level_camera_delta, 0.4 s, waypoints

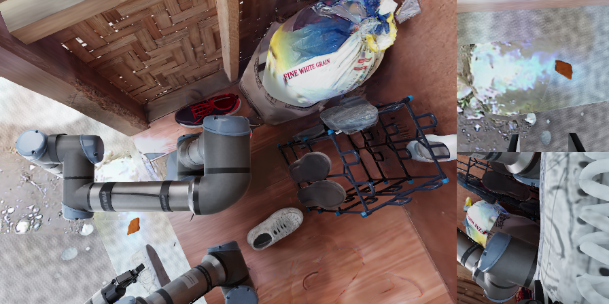R -331 1260 -352, 76 -7 64, 29 93 -24, 5. L -501 1094 -1, -4 96 -26, 37 -23 -90, 43. Camera 1368, 0 100 7, 100 0 0

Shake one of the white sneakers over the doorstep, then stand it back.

R537409526452492559495 L501500500500500500501
